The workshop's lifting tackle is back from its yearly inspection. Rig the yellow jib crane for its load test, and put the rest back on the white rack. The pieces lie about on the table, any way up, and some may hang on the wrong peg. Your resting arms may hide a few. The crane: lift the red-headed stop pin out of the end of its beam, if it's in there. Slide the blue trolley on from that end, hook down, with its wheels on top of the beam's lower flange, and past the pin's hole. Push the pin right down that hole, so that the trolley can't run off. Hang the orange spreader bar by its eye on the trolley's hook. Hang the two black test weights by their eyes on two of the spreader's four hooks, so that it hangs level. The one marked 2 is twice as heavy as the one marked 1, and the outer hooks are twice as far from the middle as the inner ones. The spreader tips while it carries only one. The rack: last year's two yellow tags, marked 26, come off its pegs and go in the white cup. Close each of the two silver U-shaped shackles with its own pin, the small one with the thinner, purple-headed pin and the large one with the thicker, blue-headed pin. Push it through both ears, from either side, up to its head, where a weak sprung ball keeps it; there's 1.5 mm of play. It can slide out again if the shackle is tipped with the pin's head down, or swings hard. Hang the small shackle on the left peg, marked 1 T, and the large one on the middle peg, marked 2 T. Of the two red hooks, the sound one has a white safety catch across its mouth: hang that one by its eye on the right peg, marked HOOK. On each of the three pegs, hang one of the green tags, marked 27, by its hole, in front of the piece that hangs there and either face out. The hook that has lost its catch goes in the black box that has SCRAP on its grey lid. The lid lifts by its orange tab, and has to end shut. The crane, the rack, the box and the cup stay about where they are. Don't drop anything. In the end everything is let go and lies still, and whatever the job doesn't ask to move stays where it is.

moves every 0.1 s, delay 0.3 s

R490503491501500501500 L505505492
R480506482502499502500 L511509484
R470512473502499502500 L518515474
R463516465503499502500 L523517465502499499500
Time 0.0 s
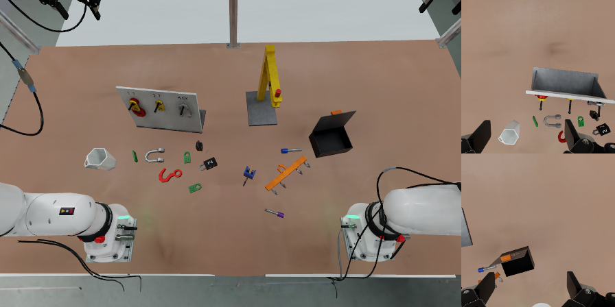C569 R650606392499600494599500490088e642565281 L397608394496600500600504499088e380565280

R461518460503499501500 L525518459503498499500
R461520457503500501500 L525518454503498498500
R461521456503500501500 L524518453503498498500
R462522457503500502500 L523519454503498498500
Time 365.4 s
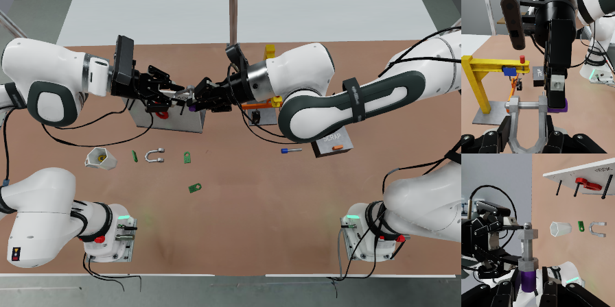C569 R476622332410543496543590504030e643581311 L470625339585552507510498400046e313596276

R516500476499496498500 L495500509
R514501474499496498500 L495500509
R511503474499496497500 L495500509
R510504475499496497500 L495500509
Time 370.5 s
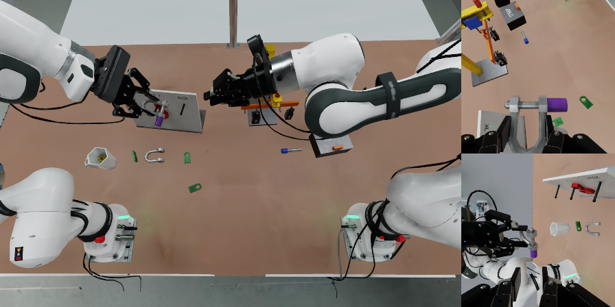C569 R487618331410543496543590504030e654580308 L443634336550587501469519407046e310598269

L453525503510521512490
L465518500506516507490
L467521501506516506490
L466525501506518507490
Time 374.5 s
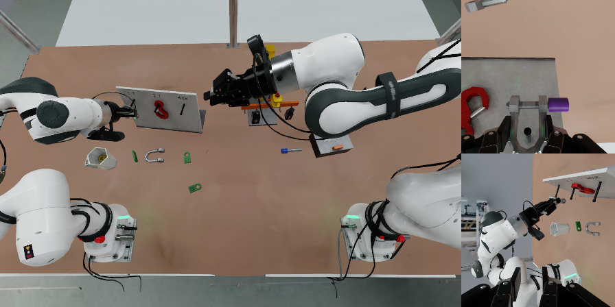C569 R487618331410543496543590504030e654580308 L398685366504584554400499509046e301614256

L500500490
L500500490
L500500491
L500498493
L501497496
L502496499
L503495500
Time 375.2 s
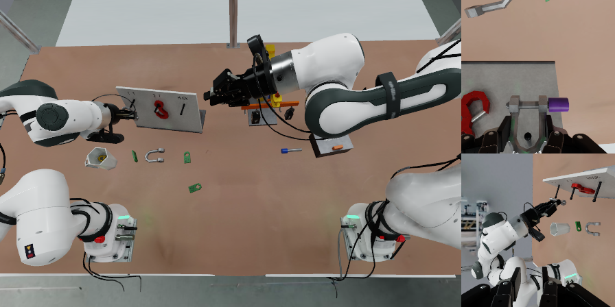C569 R487618331410543496543590504030e654580308 L398686363504584554401498511046e301614254

L503495500
L503495500
L503495500
L503495501
L503495501
L503495500
L502496500
L502496500
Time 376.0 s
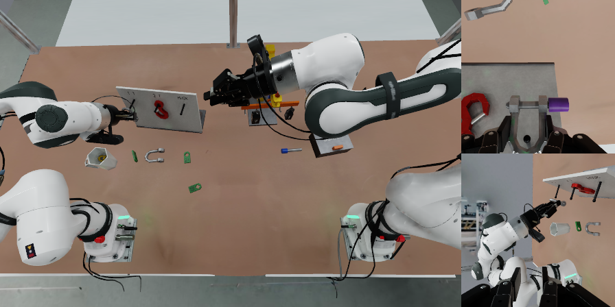C569 R487618331410543496543590504030e654580308 L397686363504584554401498511046e301615253

L502497500
L502497500
L502497503
L502498506
L503499512
L503500517
L504501521
L506503524
L507504526e503490533
L507504526e504488534
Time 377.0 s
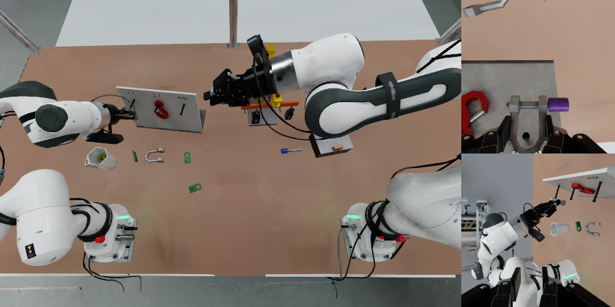C569 R487618331410543496543590504030e654580308 L397686365504584555401498511046e301615254

L505505527
L503506526
L502506522
L501508519
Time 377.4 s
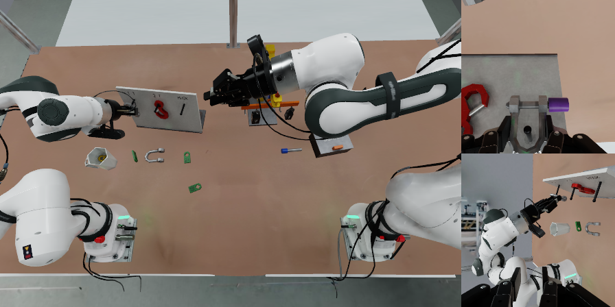C569 R487618331410543496543590504030e654580308 L399686369507584554401500512046e300616259

L501509517
L501509515
L501510513
L501511511e510480517
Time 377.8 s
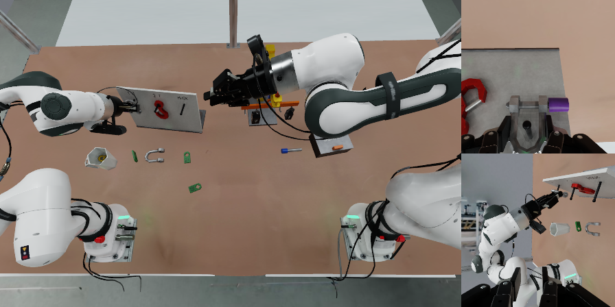C569 R487618331410543496543590504030e654580308 L399687373507584554401500513046e300616264

L501509510e510480516
L500509509500498502490
L499508510501498503490
L499506510501498502490
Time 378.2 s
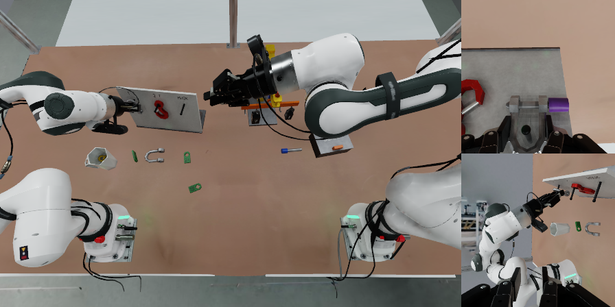C569 R487618331410543496543590504030e654580308 L400689374508584554401501513046e301615266

L500505509500497502490
L500504509500497501490
L500504509500497501490
L500504509500497502490
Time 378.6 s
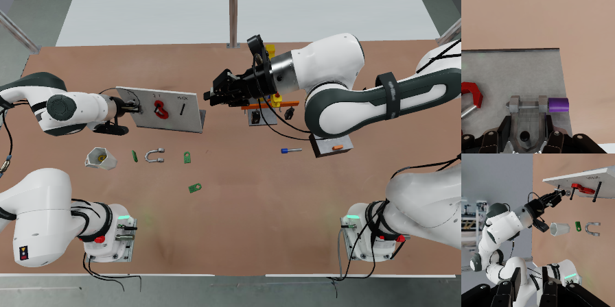C569 R487618331410543496543590504030e654580308 L399691374507584554401500514046e301614266

L500503509
L500503509
L500503509
L499503509500497502490
L499503509
L499503509
L499503509
L499503509
L500503508
L500502506
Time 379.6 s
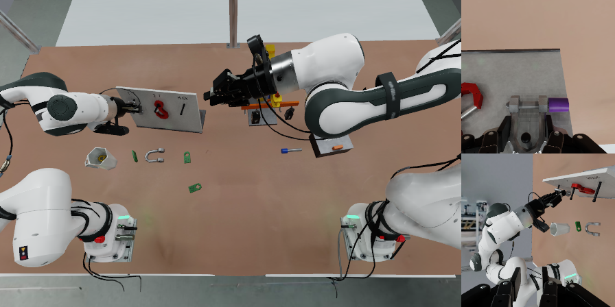C569 R487618331410543496543590504030e654580308 L400691374507584554401500513046e302613267

L500501504
L499500502
hold
hold
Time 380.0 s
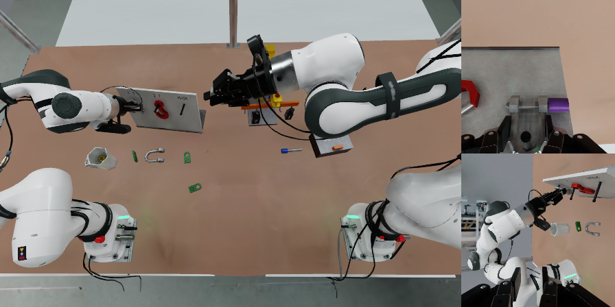C569 R487618331410543496543590504030e654580308 L400691376504584554401498511046e303611269

hold
hold
L499500499500500499514
L499500499500500499511
L499500499500500499511
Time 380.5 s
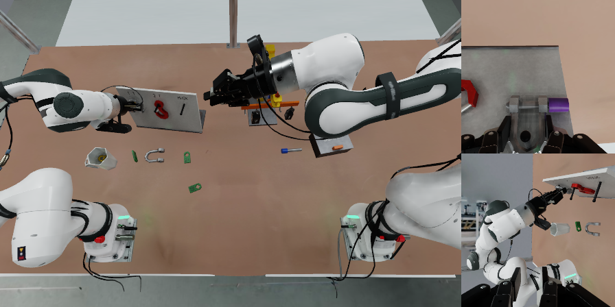C569 R487618331410543496543590504030e654580308 L400691377504584554401498511046e304610270

L498500499500500499508
L498500499
L498501498
L499501498
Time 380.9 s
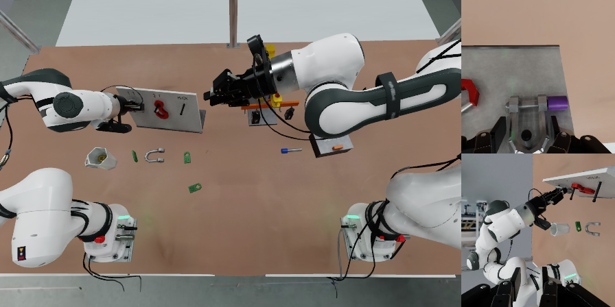C569 R487618331410543496543590504030e654580308 L400691377504584554401498511057e304610270

L499501498
L499501498
L499501498
L499501498
L498490491
L498478483
L498472479
L499471474
L498479475
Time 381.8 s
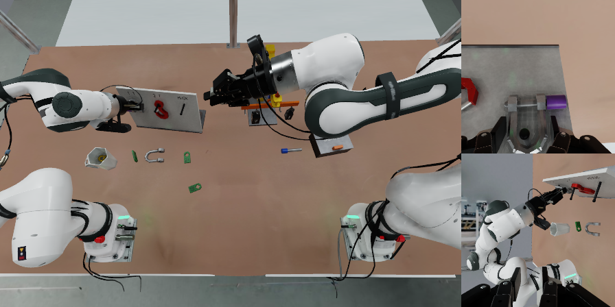C569 R487618331410543496543590504030e654580308 L399690377504583555401498510057e304609268

L499486477497502500500
L500493482497502500500e496509484
L502496485497502500500e495511489
L503498487496502499500
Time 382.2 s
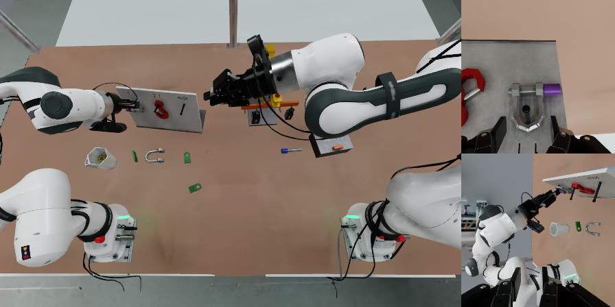C569 R487618331410543496543590504030e654580308 L398682374504582557400498509057e304607262

L503499487496502499500
L503499488496502499500
L503499488497502500500
L503498488497502500500
